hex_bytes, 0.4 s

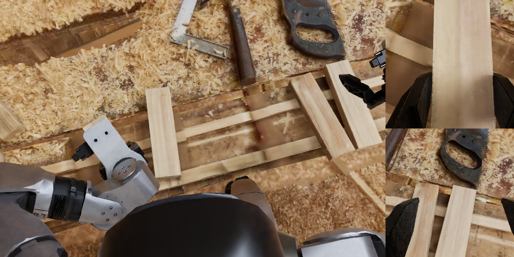R 289 613 209, -33 74 58, 89 3 46, 81. L -142 710 75, -34 88 34, 79 7 61, 49. Camera 738, 0 99 17, 100 0 0

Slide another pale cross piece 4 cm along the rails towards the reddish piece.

80080080080080080000B8057FB7FE7FB80C802A2C
